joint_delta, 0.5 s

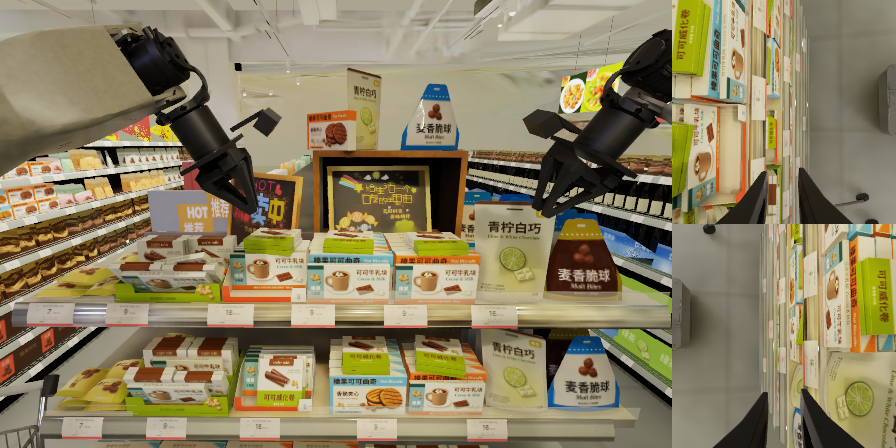R joints -108 -55 75 82 -21 -33 97, 624 -252 214, 19 47 -86, 98 0 21, 20. L joints 118 51 -89 -84 33 36 87, 627 187 215, 19 -47 -86, -98 0 -21, 19. Torso joints -219. Base. Head 0 13. Camera 140 59 300, 97 0 -23, 0 -100 0

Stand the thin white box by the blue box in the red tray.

R500500500500500500500501 L500500500500500500500501 B524499500
